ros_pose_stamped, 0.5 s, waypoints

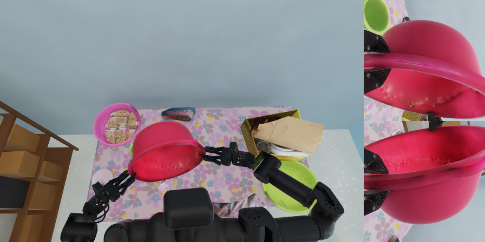R 368 -98 340, 27 90 -35, 94 -33 -13, 26. L 262 275 342, 71 -61 -35, -61 -78 12, 23. Camera 65 -3 1370, 44 1 -90, -1 -100 -2
right_pose: {position: {x: 0.3677, y: -0.0978, z: 0.3399}, orientation: {x: -0.691, y: -0.444, z: -0.434, w: 0.372}}
right_gripper: {position: 0.0259}
left_pose: {position: {x: 0.2617, y: 0.2746, z: 0.3422}, orientation: {x: 0.786, y: -0.233, z: 0.523, w: 0.233}}
left_gripper: {position: 0.0230}

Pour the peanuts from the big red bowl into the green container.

right_pose: {position: {x: 0.3665, y: -0.1165, z: 0.3269}, orientation: {x: -0.752, y: -0.401, z: -0.338, w: 0.398}}
right_gripper: {position: 0.0000}
left_pose: {position: {x: 0.2681, y: 0.2547, z: 0.3256}, orientation: {x: 0.831, y: -0.194, z: 0.428, w: 0.297}}
left_gripper: {position: 0.0000}
